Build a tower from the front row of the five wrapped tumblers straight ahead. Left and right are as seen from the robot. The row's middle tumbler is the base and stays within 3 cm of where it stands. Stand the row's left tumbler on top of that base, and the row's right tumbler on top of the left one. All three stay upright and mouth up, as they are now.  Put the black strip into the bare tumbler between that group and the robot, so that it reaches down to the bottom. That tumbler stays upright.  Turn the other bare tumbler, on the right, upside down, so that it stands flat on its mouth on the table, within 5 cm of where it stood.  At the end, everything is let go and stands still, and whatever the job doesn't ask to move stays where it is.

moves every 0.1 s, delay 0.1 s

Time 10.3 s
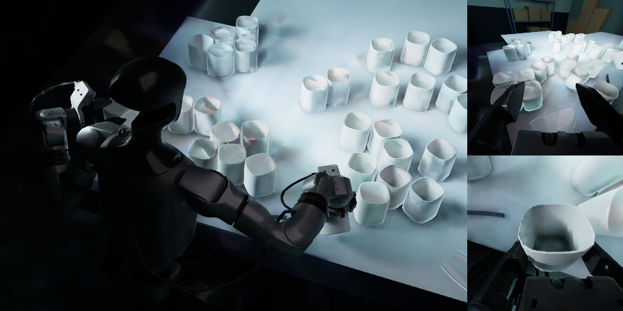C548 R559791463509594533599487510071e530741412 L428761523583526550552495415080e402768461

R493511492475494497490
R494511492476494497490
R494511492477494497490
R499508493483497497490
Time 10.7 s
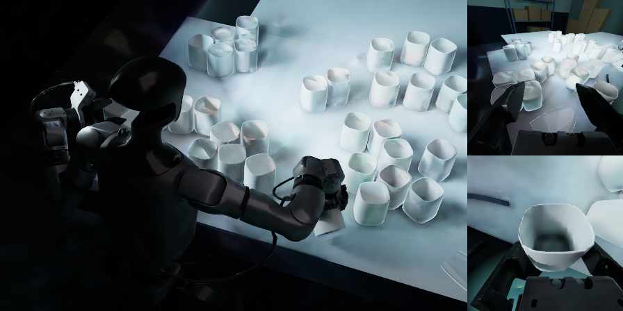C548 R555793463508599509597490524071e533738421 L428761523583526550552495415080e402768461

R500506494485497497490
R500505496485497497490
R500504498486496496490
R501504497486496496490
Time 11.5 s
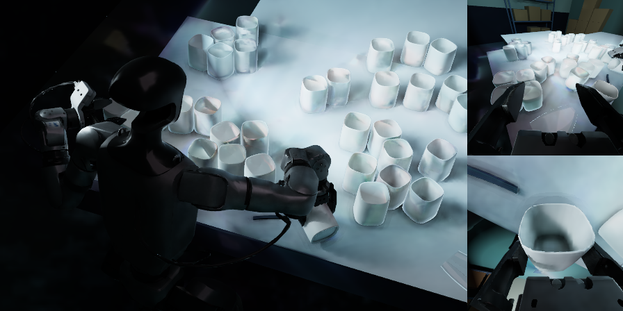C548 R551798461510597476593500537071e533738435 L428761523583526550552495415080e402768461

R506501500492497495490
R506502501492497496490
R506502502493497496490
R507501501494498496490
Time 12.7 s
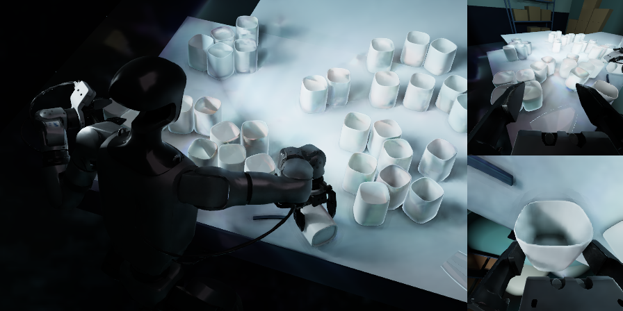C548 R551800460514592464591502541079e532738442 L428761523583526550552495415080e402768461

R503498502504500500500
R503499502508500503500
R502499502515500506500
R498500504519499509500
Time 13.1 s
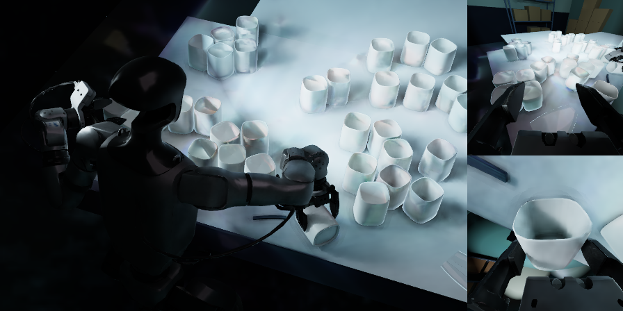C548 R553800460513594469591501541079e532738439 L428761523583526550552495415080e402768461

R497499506522499510500
R496498510523498510500
R497497510524498510500
R497497510525499510500
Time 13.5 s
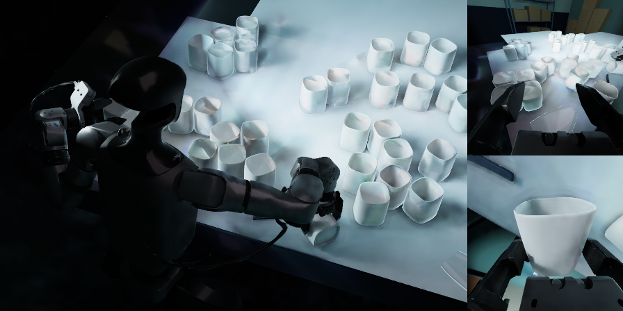C548 R553801458503599490592502540079e534737427 L428761523583526550552495415080e402768461

R498495511525499510500
R498494512525499510500
R500493511525499510500
R501493509525500509500
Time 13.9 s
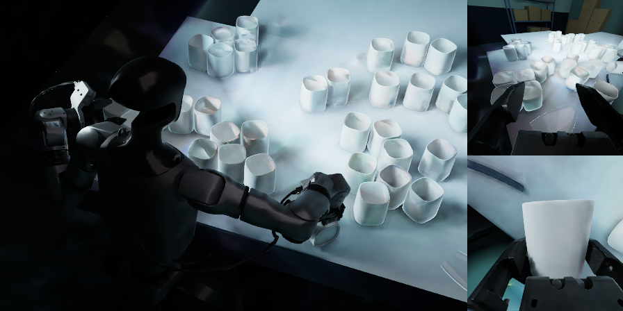C548 R551802459488598518591503542079e532737417 L428761523583526550552495415080e402768461

R501493509525500509500
R502492508524500509500
R502492507521501508500
R501493505518500507500
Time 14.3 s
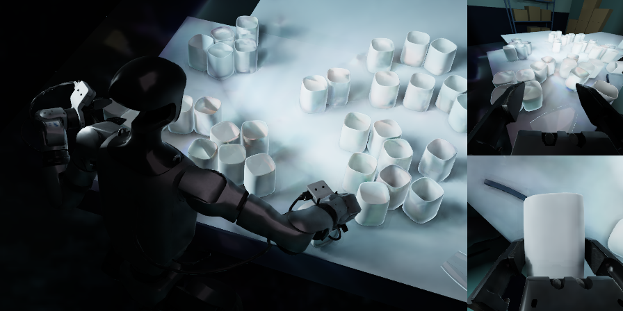C548 R551801460480590539591502542079e530738413 L428761523583526550552495415080e402768461

R501495503511501504500
R501495503506501502500
R501496501503501501500
R500497501
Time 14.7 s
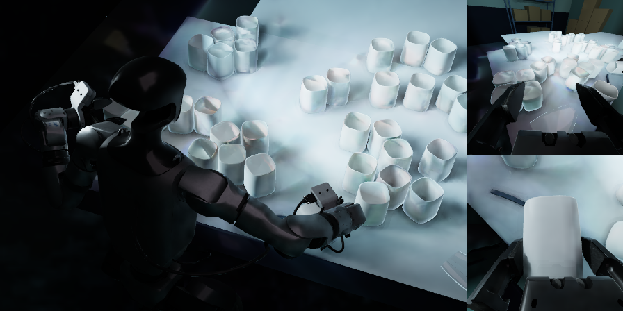C548 R552801461476584548591501542079e530741412 L428761523583526550552495415080e402768461

R500498501
hold
hold
hold
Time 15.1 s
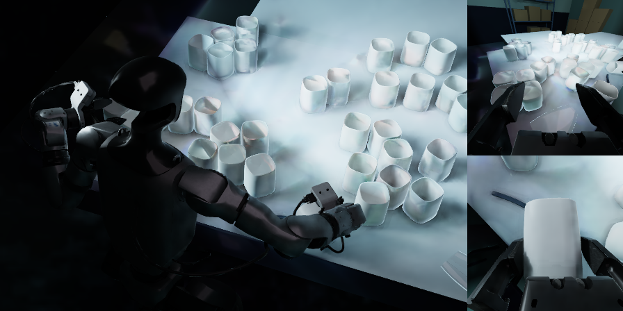C548 R551800461476583550591501542079e530741412 L428761523583526550552495415080e402768461

hold
hold
R500500499500500500460
R500500500500500500460
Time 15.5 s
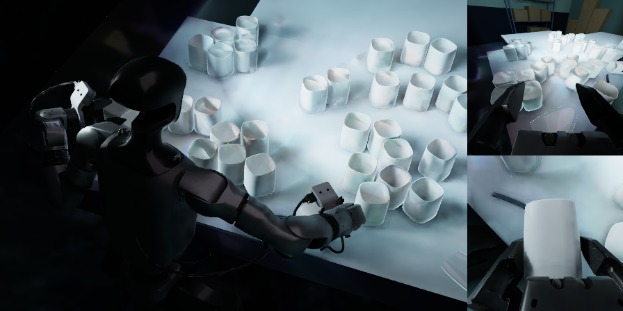C548 R551800461476583550591501542075e529741412 L428761523583526550552495415080e402768461

R500500500500500500460
R501500500500500500460
R500500500500500500460
R500495500498497496490
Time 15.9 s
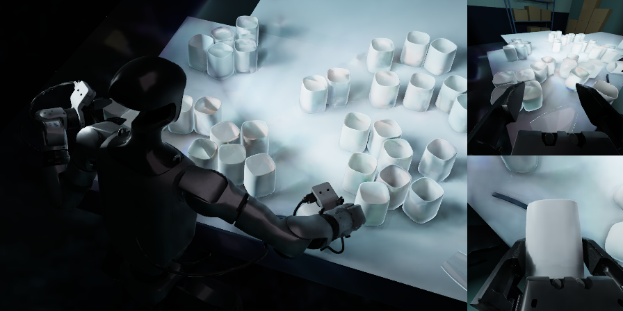C548 R551800461476583550591501542072e530740411 L428761523583526550552495415080e402768461

R500490500496495493490
R501486498493491488490
R502487496491489485490
R504489495490488483490
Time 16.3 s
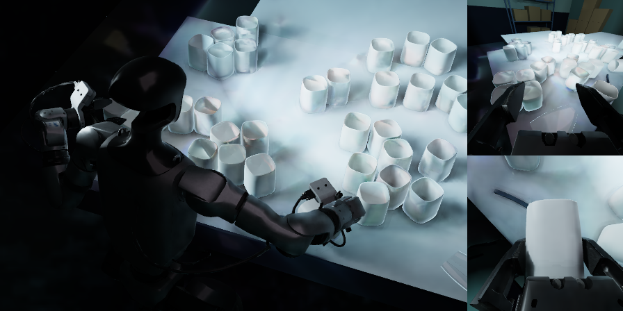C548 R552796461480587545588496547072e530736410 L428761523583526550552495415080e402768461

R506492494490487482490
R507494493490487482490
R508495492490487481490
R509495492490487481490
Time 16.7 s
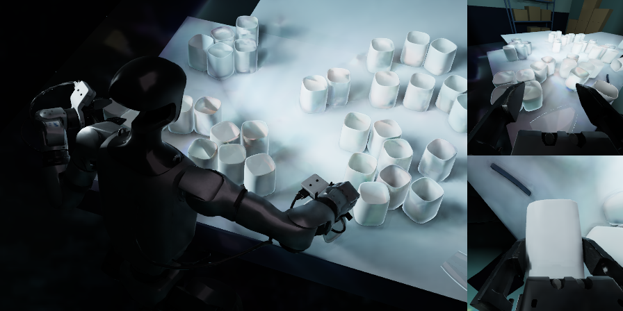C548 R554793459492594533579486560072e531731409 L428761523583526550552495415080e402768461

R510494492490487481490
R510493493490487481490
R511493492490487480490
R511494493491487480490
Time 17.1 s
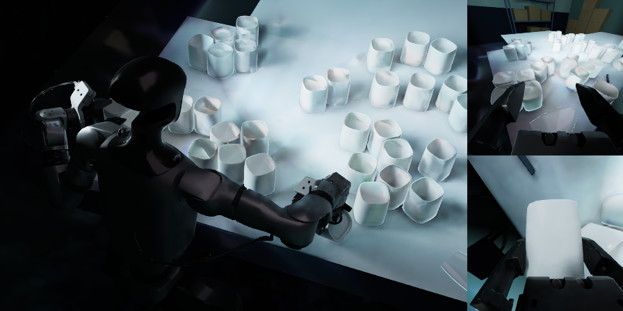C548 R556791456507597522565478573072e531727409 L428761523583526550552495415080e402768461

R512495493491487480490
R512497494491487480490
R513498495490488480490
R513498496490488480490
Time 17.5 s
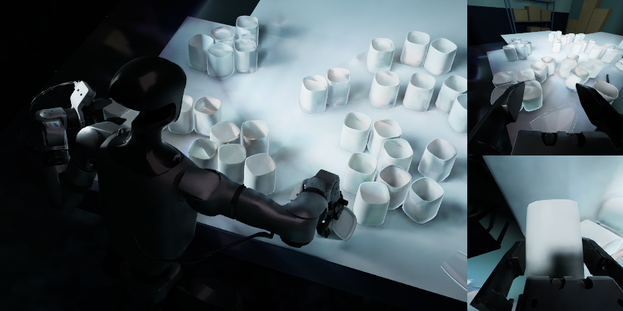C548 R559790454524596515548475584072e530725409 L428761523583526550552495415080e402768461

R513498496490487480490
R512499496490487481490
R513499496490487480490
R513499497491487480490
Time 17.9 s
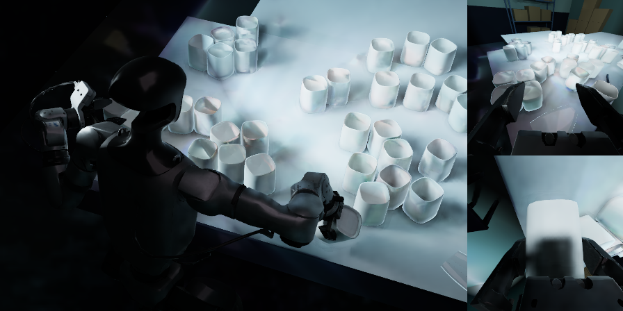C548 R562790452542590509530477593072e531726409 L428761523583526550552495415080e402768461

R512499497491486480490
R512500498491486480490
R511502499490486480490
R511503499490486480490
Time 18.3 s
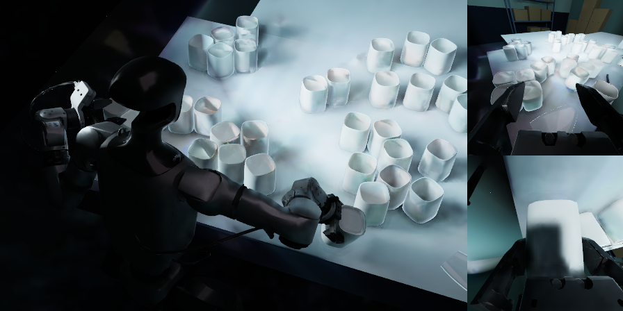C548 R566791451559581507511483598072e531728410 L428761523583526550552495415080e402768461

R512503499490486480490
R512503499491487480490
R510505499491488481490
R507507499493490484490
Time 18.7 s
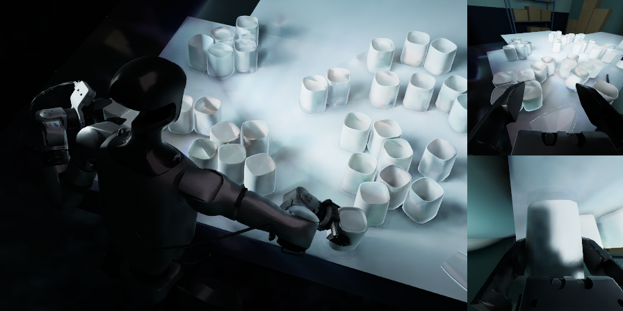C548 R568793451572568509493493600072e531733410 L428761523583526550552495415080e402768461

R506508500494491487490e496518499
R504506500496494491490
R503503502498495494490
R503498504500497496514
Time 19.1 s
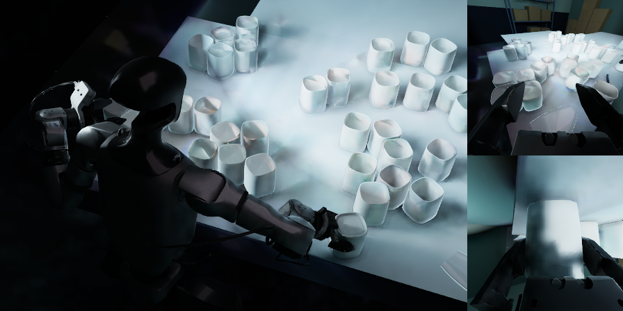C548 R570797450580559511485501599072e530739411 L428761523583526550552495415080e402768461

R501499503500498497509
R500499503500498498508
R500499503
R500499502
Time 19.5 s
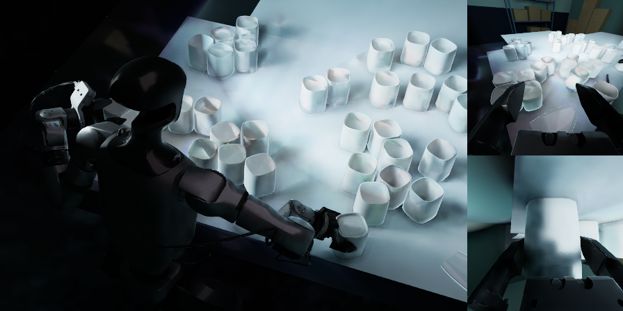C548 R570797450580559511485502599079e529739411 L428761523583526550552495415080e402768461

R500499502
hold
R496495500
R492491499
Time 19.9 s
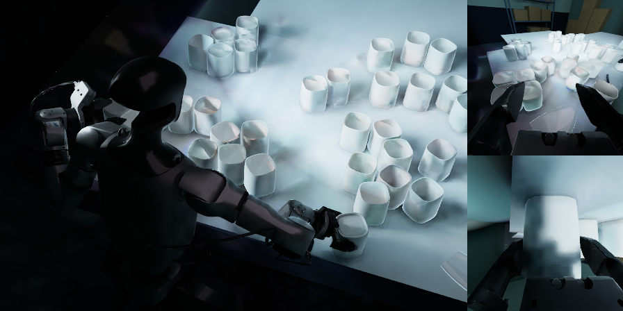C548 R570796451581558512484502599079e529739410 L428761523583526550552495415080e402768461

R486484498
R482480498
R478472498
R476467499
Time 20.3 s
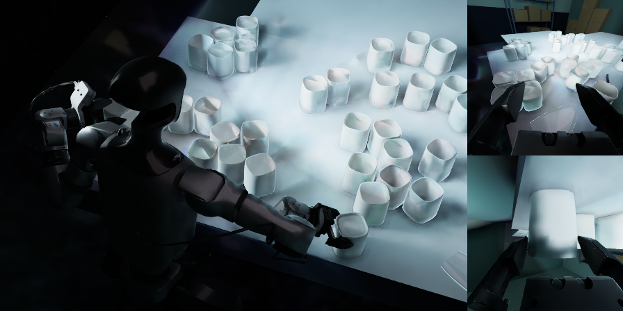C548 R566791449581557512484503599079e530735409 L428761523583526550552495415080e402768461

R478465500
R479468501
R481475500501499501465
R482481500501499501465
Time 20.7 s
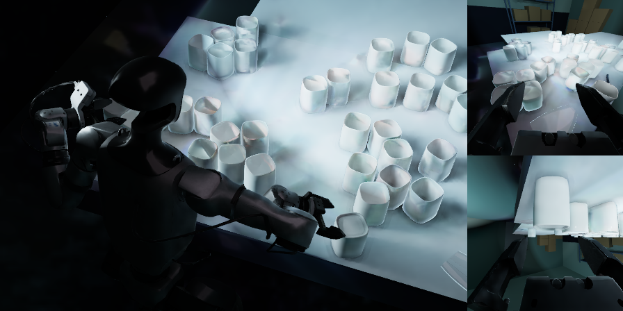C548 R560779448581557512484503599073e529727407 L428761523583526550552495415080e402768461

R487490501501500501477
R493496501501500501495
R497500501
R498500501
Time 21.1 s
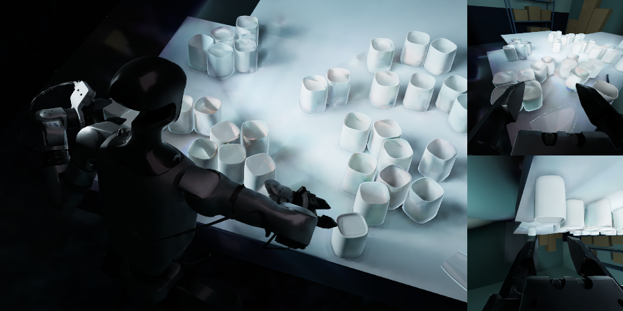C548 R557775448581557512484502599044e529724406 L428761523583526550552495415080e402768461

R498500501
R498500500
hold
hold
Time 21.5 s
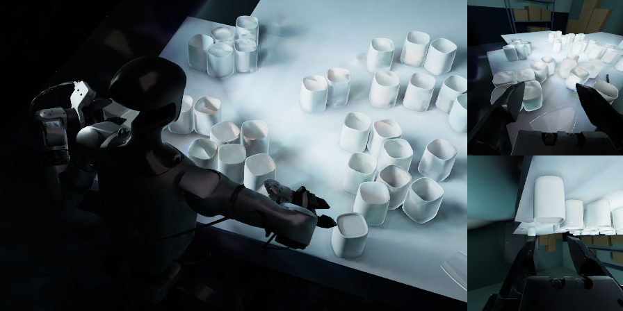C548 R556775448581557512484501599044e529724406 L428761523583526550552495415080e402768461

hold
hold
R499502501500501501500e501501501
R495508504502502505500e502506503
R490517508504505511500e504511507
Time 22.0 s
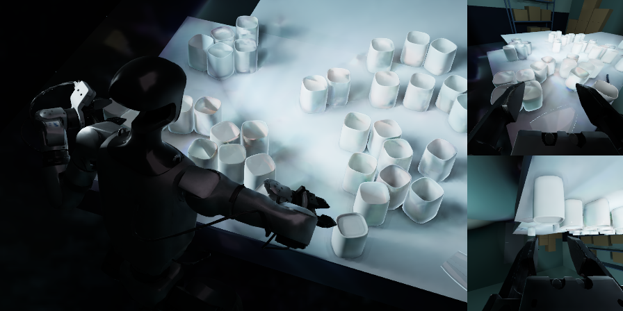C548 R556775449581557513483500599044e529725407 L428761523583526550552495415080e402768461

R483526510505508518500e506516511
R476531515506510523500e507519517
R468535518504509526500e508521523
R461535522502508528500e508521529
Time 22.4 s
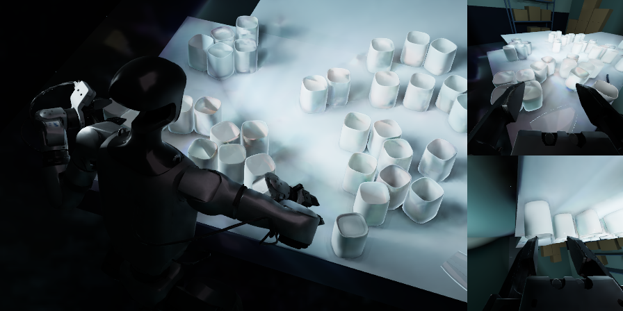C548 R550782455569571514492489599044e531730411 L428761523583526550552495415080e402768461

R455533523498506528500e507519534
R452529521495504527500e505515538
R452523518492502524500e503510541
R455518512490500520500e501505540
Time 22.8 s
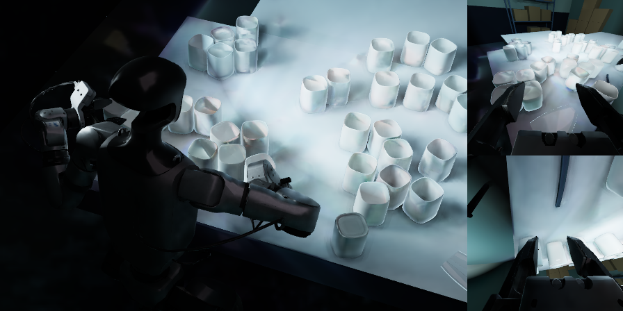C548 R534792466544589512500486599044e533736423 L428761523583526550552495415080e402768461

R459514508489499515500e499502538
R466510503489498511500e498500533
R475506500490499508500e497499526
R486503498492499505500e498498516
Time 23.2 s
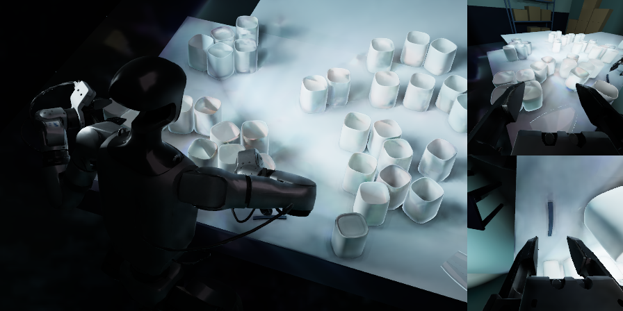C548 R521795470528596504499496600044e533737436 L428761523583526550552495415080e402768461

R493502498495500502500e499499508
R497501499
R498501500
hold
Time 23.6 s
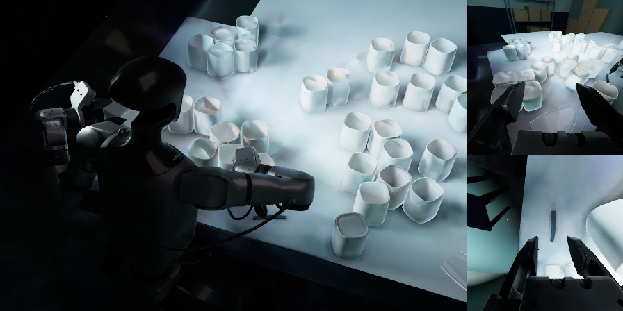C548 R519796470525597499500501600044e533737439 L428761523583526550552495415080e402768461

hold
R498499501
hold
hold
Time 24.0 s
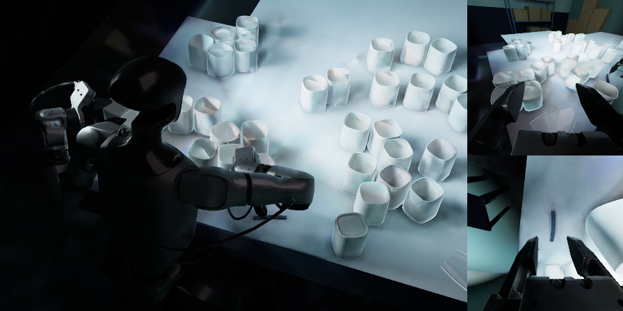C548 R518796470525597499500501600044e533737439 L428761523583526550552495415080e402768461

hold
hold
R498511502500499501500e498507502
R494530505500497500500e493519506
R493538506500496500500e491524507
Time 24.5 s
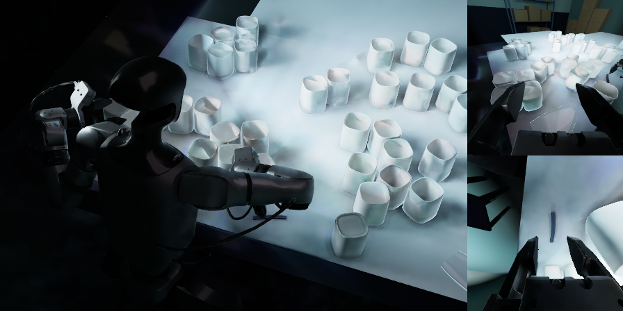C548 R517798470524597498499502600044e532738440 L428761523583526550552495415080e402768461

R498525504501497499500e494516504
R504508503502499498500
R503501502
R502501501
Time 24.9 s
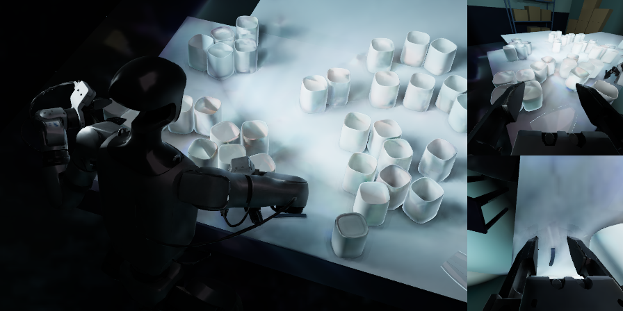C548 R516806471524597499496502600044e530743441 L428761523583526550552495415080e402768461

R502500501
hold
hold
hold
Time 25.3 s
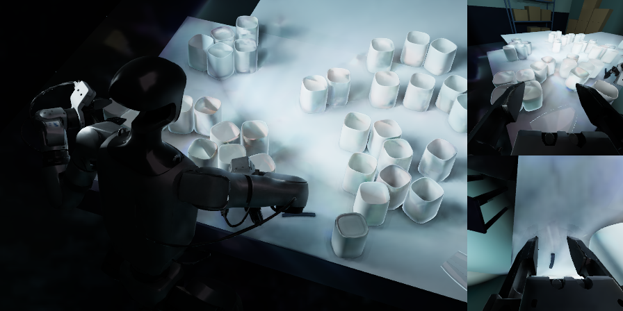C548 R516806471525597499496502600044e530743441 L428761523583526550552495415080e402768461

hold
R509495501
R518490502
R521490503
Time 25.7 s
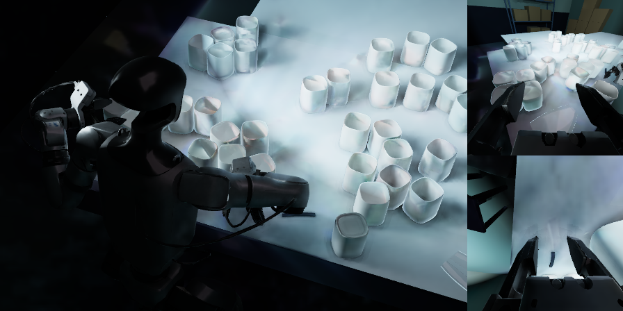C548 R518805471526597500496501600044e531742440 L428761523583526550552495415080e402768461

R515493504
R512496504
R511496503
R511497503
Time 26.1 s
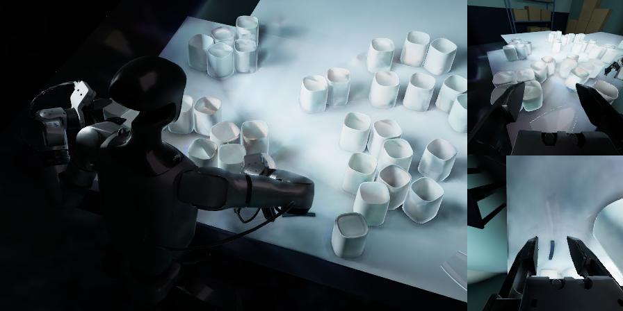C548 R524803472526597500495502600044e533738437 L428761523583526550552495415080e402768461

R509497503
R509497503
R508497503
R508497503
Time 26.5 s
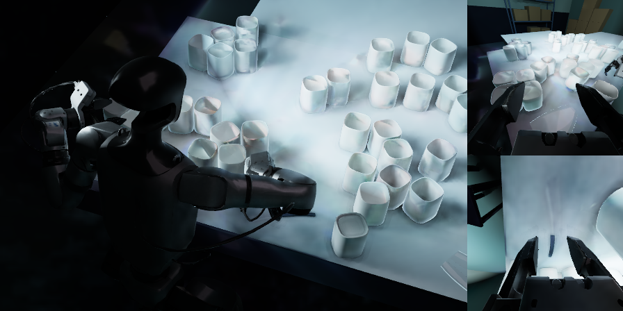C548 R528803472525597499495502600044e533737436 L428761523583526550552495415080e402768461

R506498503
R506498503
R506498503
R506497503
